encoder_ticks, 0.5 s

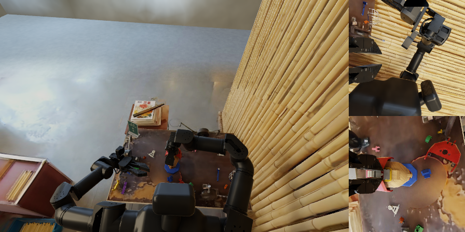R joints -106 -23 108 -99 3 -1 77, 471 10 223, 25 -4 -97, 18 98 1, 17. L joints -26 73 -46 -104 79 -2 -85, 288 159 313, -33 -93 16, -89 36 28, 25. Camera -99 -3 1261, 66 1 -75, 5 -100 2
836,1784,3274,924,2076,2034,2924,17,1757,2873,1522,864,2945,2022,1083,25

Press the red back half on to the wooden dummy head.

833,1783,3270,920,2074,2035,2928,32,1757,2873,1522,864,2945,2022,1083,26
